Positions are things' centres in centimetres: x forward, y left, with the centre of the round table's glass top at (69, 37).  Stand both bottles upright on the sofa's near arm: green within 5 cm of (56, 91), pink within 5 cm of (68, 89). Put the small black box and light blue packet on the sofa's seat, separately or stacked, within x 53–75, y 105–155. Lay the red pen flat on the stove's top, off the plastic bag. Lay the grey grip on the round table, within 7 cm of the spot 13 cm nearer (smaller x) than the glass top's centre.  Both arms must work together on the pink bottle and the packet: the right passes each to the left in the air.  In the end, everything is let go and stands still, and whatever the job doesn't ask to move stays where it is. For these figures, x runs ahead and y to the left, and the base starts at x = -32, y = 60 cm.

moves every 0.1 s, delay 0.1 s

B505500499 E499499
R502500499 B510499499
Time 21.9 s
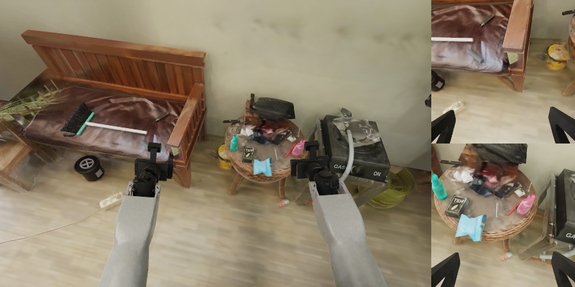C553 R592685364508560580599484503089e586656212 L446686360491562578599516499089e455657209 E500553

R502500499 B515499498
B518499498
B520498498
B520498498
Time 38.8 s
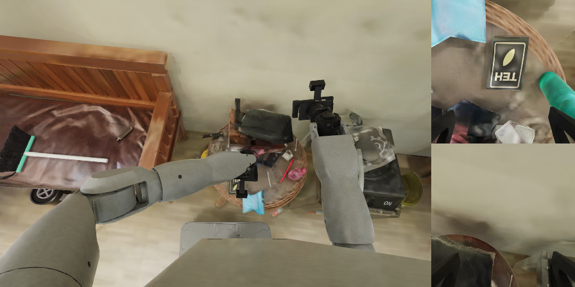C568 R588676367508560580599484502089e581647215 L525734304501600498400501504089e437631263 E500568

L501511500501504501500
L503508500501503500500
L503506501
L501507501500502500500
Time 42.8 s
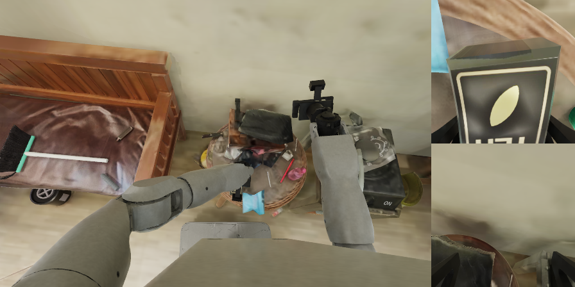C568 R588676367508560580599484502089e581647215 L526758303500600500401500513065e453636259 E500568

L489464502
L490462503
L493461503
L493461502
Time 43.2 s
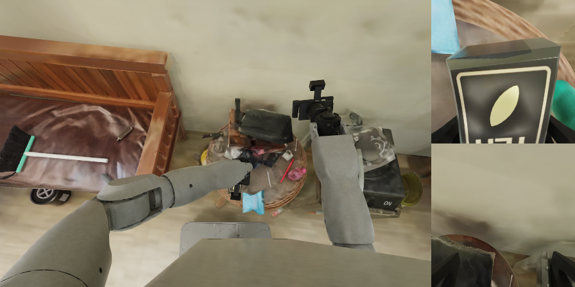C568 R588676367508560580599484502089e581647215 L523746304499600500401499512065e442634259 E500568

L492460502
L490459502
L487457503
L486457504
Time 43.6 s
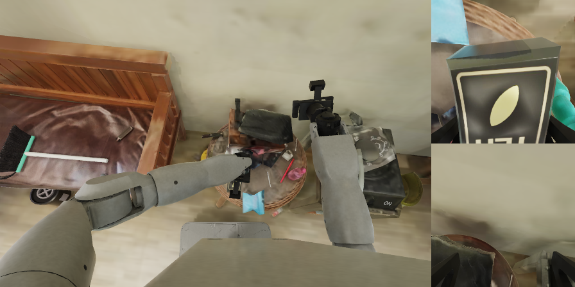C568 R588676367508560580599484502089e581647215 L520728303500600499401500512065e431631260 E500568

L487463504e476492498
L488469504e480494497
L493483500
L497495496
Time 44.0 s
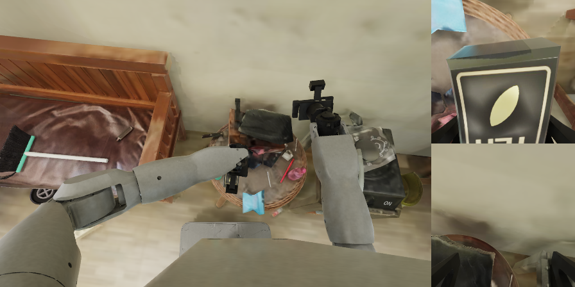C568 R588676367508560580599484502089e581647215 L517717306500600501401500512065e425629260 E500568

L498500496
L499500498
hold
hold
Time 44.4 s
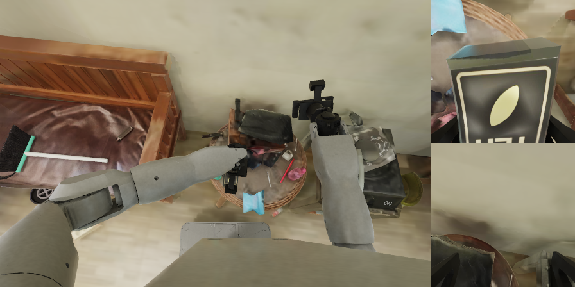C568 R588676367508560580599484502089e582647214 L516717305500600500401500512065e423629259 E500568

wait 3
R498502496498499500500 L492497501500496500490
R495504492496497500500 L484494502500491500490
R494506489494496500500 L475491502500486500490
R495507487494496500500 L467490505500484501490
R494509485493496500500 L463489504500483500490
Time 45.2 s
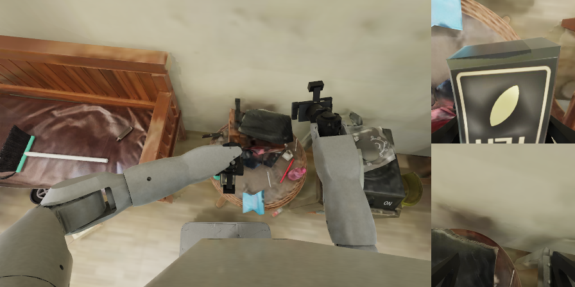C568 R586677363504565576598484508089e584647213 L508714306500600500400500493065e417627256 E500568

R492509484493495501500 L463489504500482500490
R490510482492495501500 L462490503500481500490
R491510480491494500500 L461492502500481501490
R490511479490494499500 L461494500500481501490
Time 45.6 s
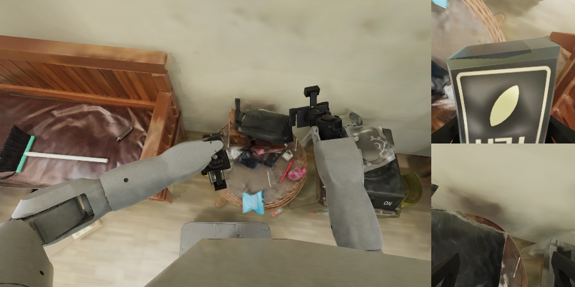C568 R582681358499571570598486516089e588646211 L495710308500600500405500470065e408625251 E500568

R491511480491494499500 L461496499500481500490
R492511480491494500500 L460499499500481500490
R491511479490493500500 L459500499500481501490
R491511479491493499500 L460501499500481501490
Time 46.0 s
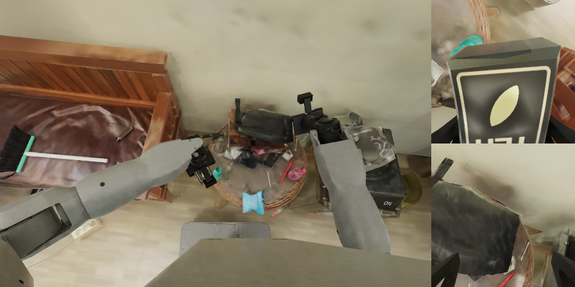C568 R577685349492580559595489528089e594643209 L478709308499600500418499442065e399621243 E500568

R492510479491493498500 L461500499500481500490
R496504486494496498500 L476497497500489500490
R496502485493496498500 L474495498500488501490
R493504483492495499500 L469495501500484500490
